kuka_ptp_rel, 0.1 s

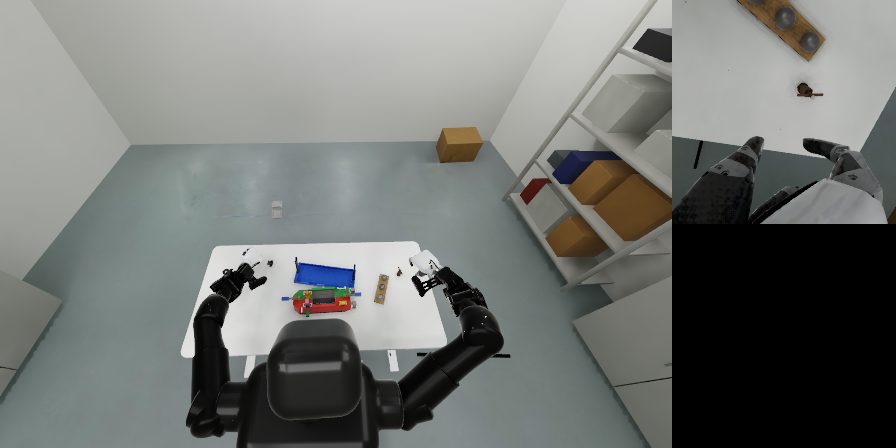R joints 121 -51 -78 79 -66 -23 20, 473 -408 187, 19 7 -98, 93 32 21, 31, tips -1 123 194, 0 173 211, -15 121 160, -37 126 155, -59 132 151. L joints -76 18 42 -32 95 10 0, 605 339 37, 29 41 -87, 82 -58 0, 59, tips 5 92 199, 6 180 211, 18 115 159, 40 119 155, 62 123 151. Camera -51 -45 1141, 63 -3 -77, -3 -100 2

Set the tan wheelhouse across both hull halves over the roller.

R: GRIP(37.2)
L: PTP_REL {A1 -1.54, A2 1.00, A3 0.03, A4 -2.14, A5 0.05, A6 -0.54, A7 0.23}
L: GRIP(13.6)
